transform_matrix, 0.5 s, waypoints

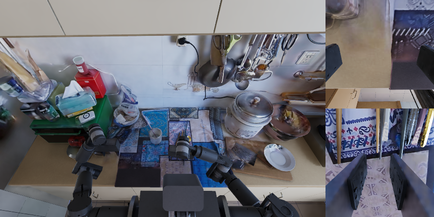R 357 -51 44, 7 -1 -100, -16 -99 0, 24. L 367 406 98, -3 -2 -100, -1 -100 2, 86. Camera -48 46 1062, 64 2 -77, 1 -100 -2
right matrix: 0.984 -0.162 0.070 0.357 -0.161 -0.987 -0.008 -0.051 0.071 -0.004 -0.997 0.044; gripper: 0.024
left matrix: 1.000 -0.008 -0.028 0.367 -0.009 -1.000 -0.017 0.406 -0.028 0.017 -0.999 0.098; gripper: 0.086

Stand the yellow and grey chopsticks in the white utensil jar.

right matrix: 0.984 -0.162 0.070 0.359 -0.162 -0.987 -0.010 -0.050 0.071 -0.002 -0.998 0.018; gripper: 0.014
